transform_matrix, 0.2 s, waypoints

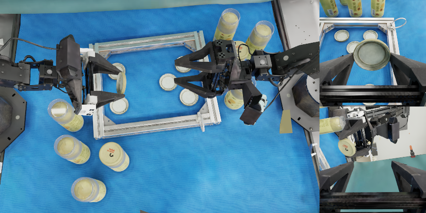R -2 -69 250, -1 100 1, 14 -1 99, 62. L 17 79 172, 5 -90 -44, -100 -6 2, 54. Camera -255 -12 784, 32 -1 -95, -6 -100 -1
right matrix: -0.990 0.143 -0.013 -0.002 -0.014 -0.008 1.000 -0.069 0.143 0.990 0.010 0.250; gripper: 0.062
left matrix: 0.043 -0.998 0.045 0.017 -0.440 -0.060 -0.896 0.079 0.897 0.019 -0.442 0.172; gripper: 0.054

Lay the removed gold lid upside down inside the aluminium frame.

right matrix: -0.954 0.296 -0.048 -0.016 -0.045 0.017 0.999 -0.079 0.296 0.955 -0.003 0.241; gripper: 0.063
left matrix: 0.074 -0.995 0.070 0.034 -0.608 -0.100 -0.788 0.078 0.790 0.016 -0.612 0.146; gripper: 0.041
